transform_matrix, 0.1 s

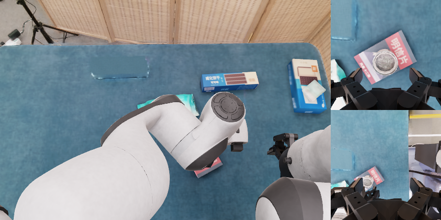R 331 -251 316, 2 0 -100, -100 1 -2, 85. L 435 -122 105, -1 1 -100, -100 -3 1, 85. Camera 248 -10 880, 37 2 -93, 5 -100 0
right matrix: -0.006 -1.000 0.019 0.331 -1.000 0.006 0.000 -0.251 0.000 -0.019 -1.000 0.316; gripper: 0.085
left matrix: 0.034 -0.999 -0.013 0.435 -0.999 -0.034 0.007 -0.122 -0.007 0.012 -1.000 0.105; gripper: 0.085

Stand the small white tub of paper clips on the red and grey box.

left matrix: 0.029 -1.000 -0.006 0.436 -1.000 -0.029 0.001 -0.123 -0.001 0.006 -1.000 0.110
